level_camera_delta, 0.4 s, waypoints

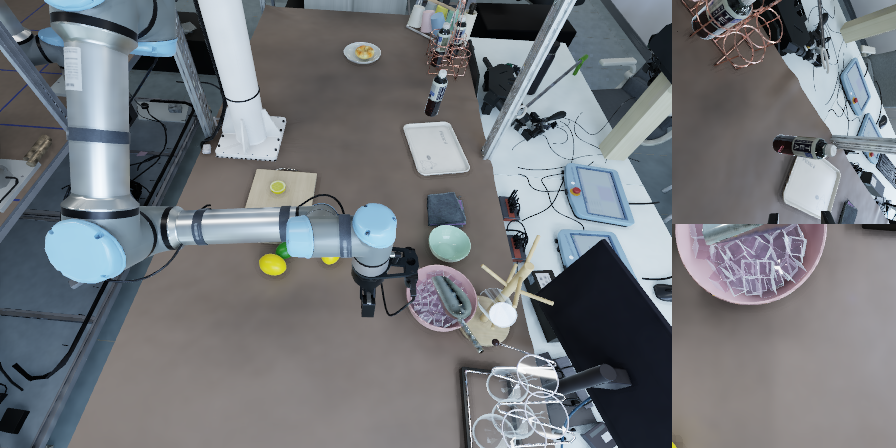R 83 794 340, 3 100 0, -3 0 -100, 88. L 225 578 1647, 45 71 -54, 45 -71 -55, 30. Camera 1017, 1 82 57, 100 -1 0

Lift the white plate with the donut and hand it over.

L501665553501500501499
